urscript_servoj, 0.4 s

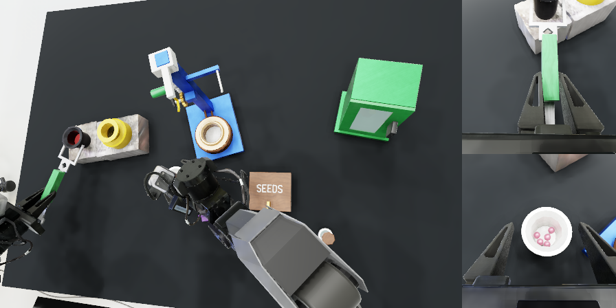R joints 49 122 -75 -26 3 -27, 360 102 43, 35 75 -57, 91 -42 0, 76. L joints 41 88 -14 -58 -59 23, 311 406 88, 77 -30 -56, -37 -93 0, 18. Camera 302 -190 703, 17 24 -96, 5 -97 -23
servoj([0.8560, 2.1253, -1.3043, -0.4555, 0.0515, -0.4672]) # right
rq_move(47) # right
servoj([0.7222, 1.5423, -0.2446, -1.0057, -1.0312, 0.4037]) # left
rq_move(206) # left

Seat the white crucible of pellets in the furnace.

servoj([0.8561, 2.1253, -1.3060, -0.4530, 0.0515, -0.4672]) # right
rq_move(43) # right
servoj([0.8307, 1.5417, -0.1976, -0.9794, -1.1229, 0.4780]) # left
rq_move(255) # left
